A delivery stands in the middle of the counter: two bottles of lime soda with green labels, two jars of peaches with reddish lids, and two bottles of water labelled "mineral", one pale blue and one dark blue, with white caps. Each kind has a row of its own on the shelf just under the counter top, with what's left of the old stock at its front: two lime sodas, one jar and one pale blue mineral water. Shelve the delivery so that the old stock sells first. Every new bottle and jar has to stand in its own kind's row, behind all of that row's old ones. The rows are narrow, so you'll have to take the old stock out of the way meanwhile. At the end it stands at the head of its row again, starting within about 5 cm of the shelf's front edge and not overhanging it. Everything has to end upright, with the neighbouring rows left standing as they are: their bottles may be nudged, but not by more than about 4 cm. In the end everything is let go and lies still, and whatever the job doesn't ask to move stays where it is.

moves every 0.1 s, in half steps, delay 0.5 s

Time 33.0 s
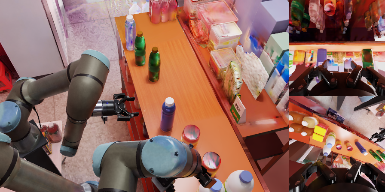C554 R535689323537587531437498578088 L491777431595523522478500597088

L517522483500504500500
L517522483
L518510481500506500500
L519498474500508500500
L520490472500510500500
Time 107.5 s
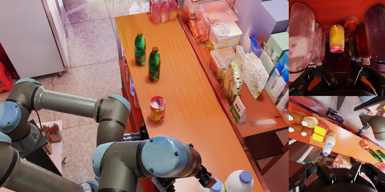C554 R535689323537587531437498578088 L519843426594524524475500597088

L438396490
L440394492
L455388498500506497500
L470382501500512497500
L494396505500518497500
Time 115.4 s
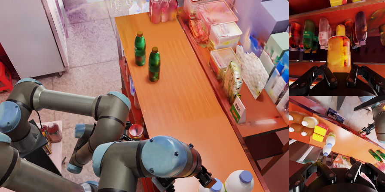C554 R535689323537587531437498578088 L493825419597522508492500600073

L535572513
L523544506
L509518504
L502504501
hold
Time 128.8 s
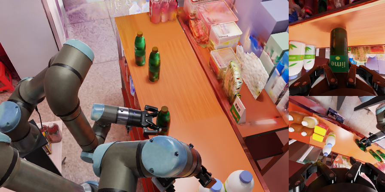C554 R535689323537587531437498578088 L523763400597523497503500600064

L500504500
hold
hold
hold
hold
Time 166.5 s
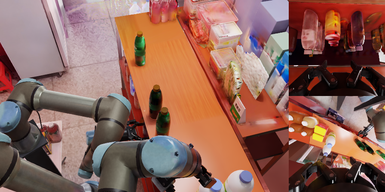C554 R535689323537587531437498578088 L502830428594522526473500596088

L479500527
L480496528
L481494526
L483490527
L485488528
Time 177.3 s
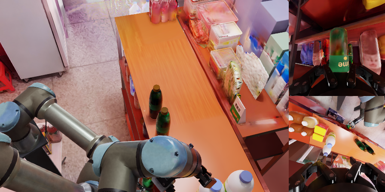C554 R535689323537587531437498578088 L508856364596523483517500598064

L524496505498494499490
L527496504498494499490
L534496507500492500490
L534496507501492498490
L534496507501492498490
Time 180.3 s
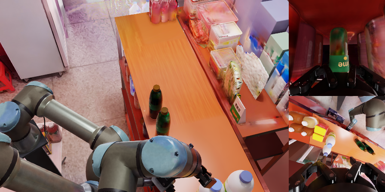C554 R535689323537587531437498578088 L549856374596523516483500599064

L517502507500496500490
L515500506
L514500505
L512500504500498500490
L513502506
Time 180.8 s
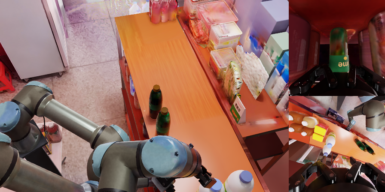C554 R535689323537587531437498578088 L554856376595523520479500598064

L511502505
L507502505
L504502501500498500490
L503504502
L505506503
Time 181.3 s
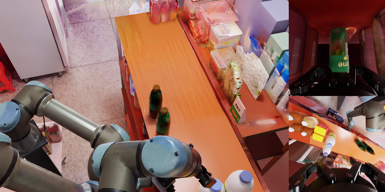C554 R535689323537587531437498578088 L557856377595522522477500597064

L504506501
L504506501
L504506501
L503506502
L503504502502498501490
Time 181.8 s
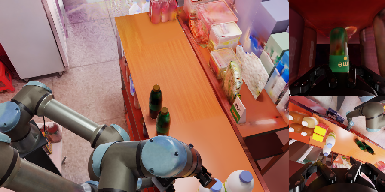C554 R535689323537587531437498578088 L559857378595522523476500597064

L503504502
L503504502
L503504500
L503504500
L504504501
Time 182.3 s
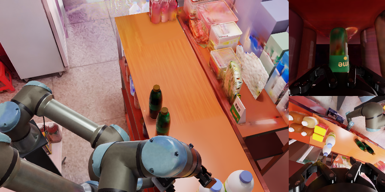C554 R535689323537587531437498578088 L560858378595522523476500597064

L504506501
L503504502
hold
hold
hold
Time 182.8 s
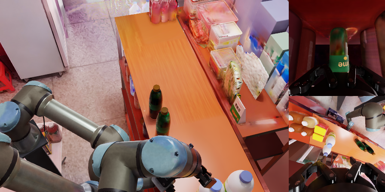C554 R535689323537587531437498578088 L560859378594523524475500597064

hold
L500500500500498500524
L500500500500498500524
L481466492500502500524
L463432483500508500518
L446396476500512500506
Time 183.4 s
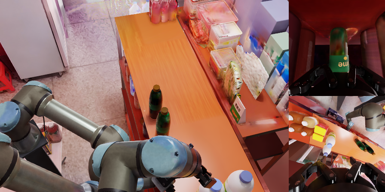C554 R535689323537587531437498578088 L561859378594523524475500597064

L444386475498512499500
L440382474500512500500
L441382475500512500500
L442398498500510500500
L443414521
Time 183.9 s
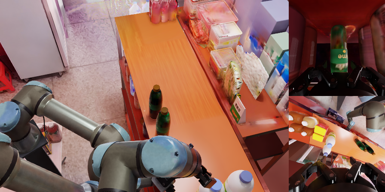C554 R535689323537587531437498578088 L556852377595523522477500597088

L455452529
L465480522
L472500515
L472502515
L472506512
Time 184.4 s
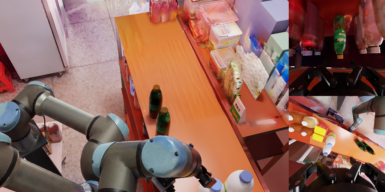C554 R535689323537587531437498578088 L543827374596523514486500599088

L471510506
L468512504
L468512504500498500500
L478508504
L479500505
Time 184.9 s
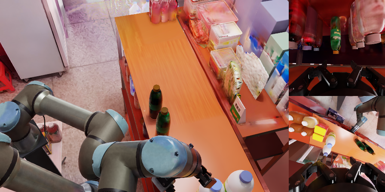C554 R535689323537587531437498578088 L535823379597523513486500599088

L477492508
L472486512
L475482511
L476480510
L474482509
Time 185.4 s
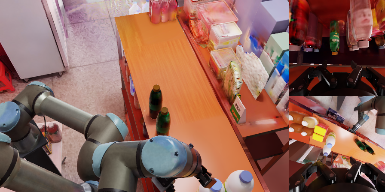C554 R535689323537587531437498578088 L529825380596522514486500599088

L474482509
L476482510
L449458523500498500500
L423436536
L405420548
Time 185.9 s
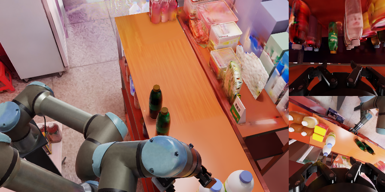C554 R535689323537587531437498578088 L523822382596523514486500599088

L408420550500498500500
L417420561
L426418570
L446418587
L462420595
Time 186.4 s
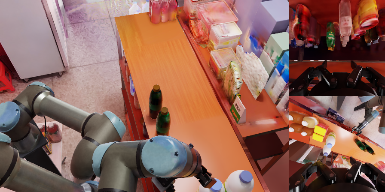C554 R535689323537587531437498578088 L511813388596523515485500599088

L478422607
L487426608
L492436597
L495446583
L496470547
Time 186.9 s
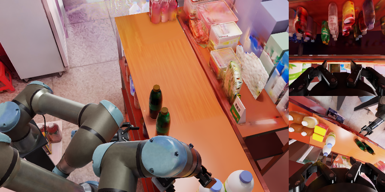C554 R535689323537587531437498578088 L494795403596523515484500599088

L501486520
hold
hold
hold
hold
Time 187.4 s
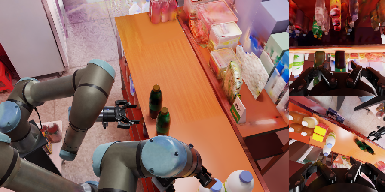C554 R535689323537587531437498578088 L492780425596523515484500599088

L524486505
L546470508
L567456513
L568454514
L571452514
L571452514
L564458514
L555464512
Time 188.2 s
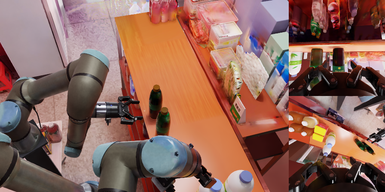C554 R535689323537587531437498578088 L497776427596523515484500599088

L530480506
L513492502
hold
hold
L499500502500502500460
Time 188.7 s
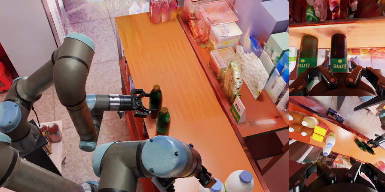C554 R535689323537587531437498578088 L513766430596523515484500599088

L499500502500502500460
L499500502500500500460
L500500500500500500460
L494466498500500500460
L488432496500502500460
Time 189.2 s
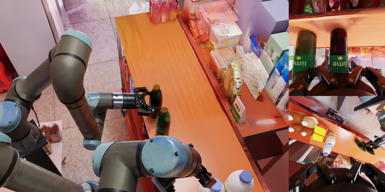C554 R535689323537587531437498578088 L515764430596523515484500599087

L454410492498504499460
L423418487498508499490
L397426483500512500490
L392422482501512498490
L404434486501510498490
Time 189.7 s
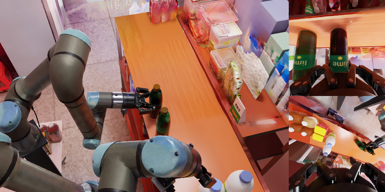C554 R535689323537587531437498578088 L515762430596523515485500599062

L419444486498508499490
L455468490
L481484496
hold
hold
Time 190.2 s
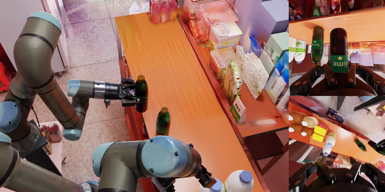C554 R535689323537587531437498578088 L496744427597523508492500600062

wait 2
L502504494
L508520481500504500490
L517544458500508500490
L521566436502512501490
L520586416502514501490
L513602406500516500490
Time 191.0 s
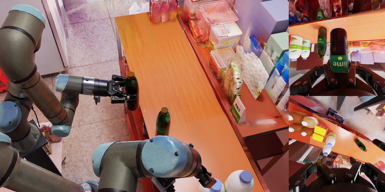C554 R535689323537587531437498578088 L488738426597523505494501600062

L504616397500520500490
L489622394500522500490
L474620398500522500490
L460616408500520500490
L451606421500518500490
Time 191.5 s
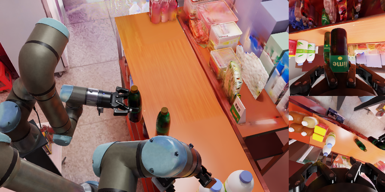C554 R535689323537587531437498578088 L492751414597523498502500600062

L448592436502516501490
L450576450502514501490
L458556465500510500490
L472534480500506500490
L489514492
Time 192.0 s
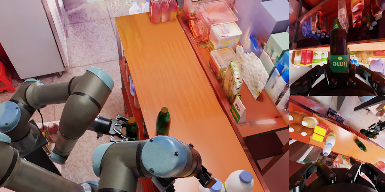C554 R535689323537587531437498578088 L487778391596522482518500598062

L497502498
hold
hold
hold
hold
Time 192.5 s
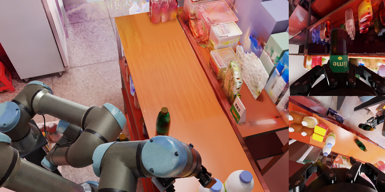C554 R535689323537587531437498578088 L478792382594523474527500596062

L504508498
L517530493
L537562482
L557594475
L573616466
L585632463
L593640458
L599642457
L599638457
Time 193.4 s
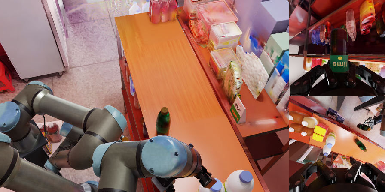C554 R535689323537587531437498578088 L482799380594523474527500596062

L597628461
L590616463
L581598469
L567580474
L550560484
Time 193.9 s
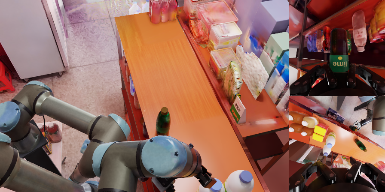C554 R535689323537587531437498578088 L503829370594523474527500596062

L531536490
L514516498
L503504500
hold
hold
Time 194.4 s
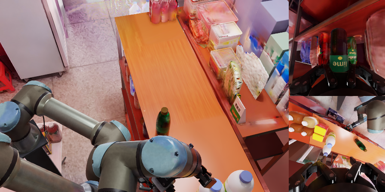C554 R535689323537587531437498578088 L521852363594523474527500596062

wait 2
L513500506500494500490
L524500512500488500490
L530500516500482500490
L520498509500488500490
L523498509500488500490
L527496510498486499490
